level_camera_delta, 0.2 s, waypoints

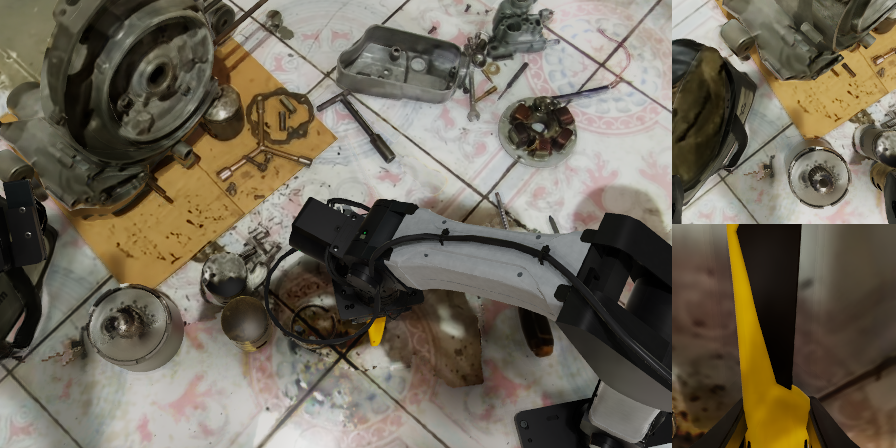R 53 843 188, 1 100 -2, 98 -1 21, 27. L -314 548 194, -8 88 47, 99 0 17, 98. Camera 862, 0 94 33, 100 0 0

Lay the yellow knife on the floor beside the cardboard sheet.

R501501503500502500485 L500500500500500500501
